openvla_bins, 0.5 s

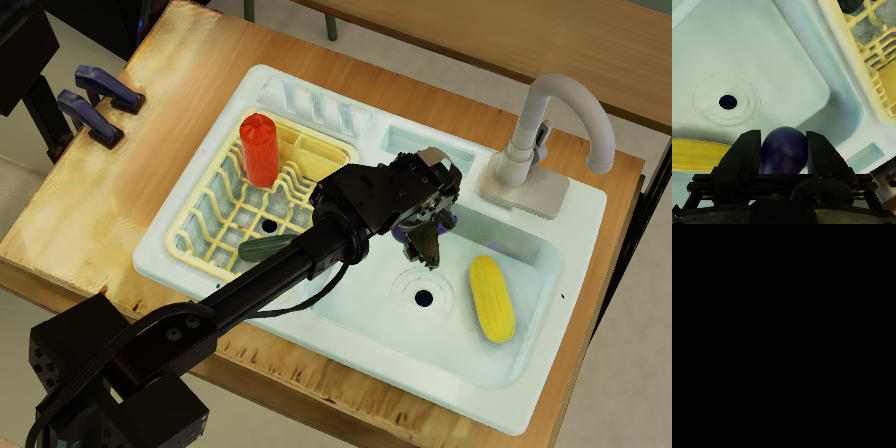R 64 3 810, 6 20 98, -47 -86 21, 34. Camera 830, 0 -45 -89

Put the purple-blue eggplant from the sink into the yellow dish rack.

128 128 128 130 128 129 0
